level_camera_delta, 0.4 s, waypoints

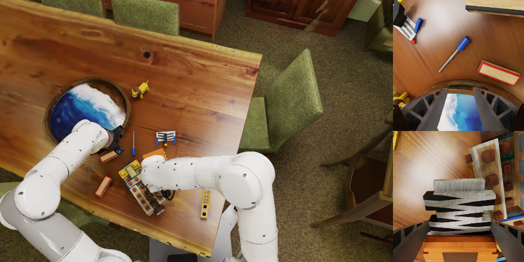R -151 1114 294, -8 97 22, -93 0 -36, 70. L -360 1133 459, 4 95 31, -67 26 -70, 32. Camera 1285, -1 91 41, 100 1 0

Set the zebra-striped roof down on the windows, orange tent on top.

R439502438502468501488 L500500500500500500501
